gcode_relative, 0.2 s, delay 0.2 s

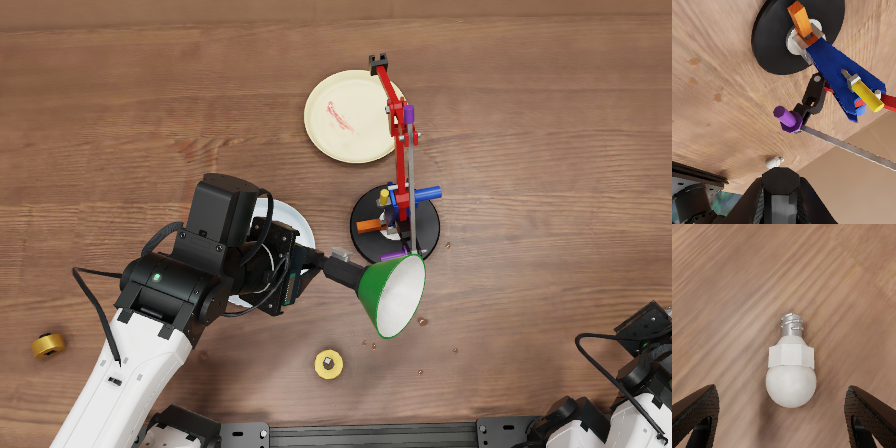R 148 -424 75, 41 -48 -77, -77 -63 -2, 62. L 229 74 214, 25 -61 -75, 84 -24 49, 15. Camera 36 40 917, 32 1 -95, -2 -100 -1

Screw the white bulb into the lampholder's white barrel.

T1 G91 G1 X-0.1 Y0.2 Z0.7 A0.0 B0.0 C0.0 S62.0
T2 G91 G1 X0.4 Y-0.2 Z0.0 A0.0 B0.0 C0.0 S0.0
